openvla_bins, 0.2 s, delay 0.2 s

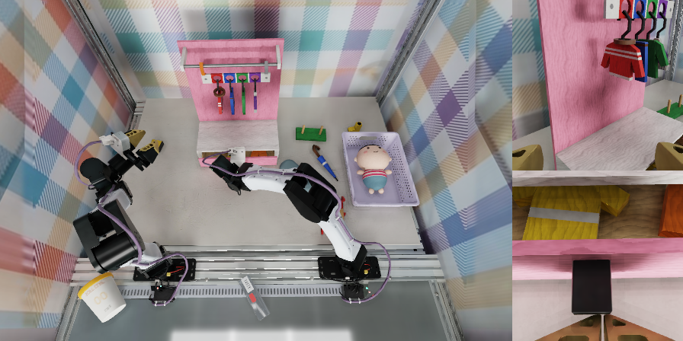R -67 -5 1057, 0 -24 97, 100 -2 0, 0. L -335 -100 838, 63 -71 30, 77 55 -33, 58. Camera 954, -1 -50 -87

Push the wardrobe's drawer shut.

128 125 130 128 128 128 0 128 128 128 128 128 128 156
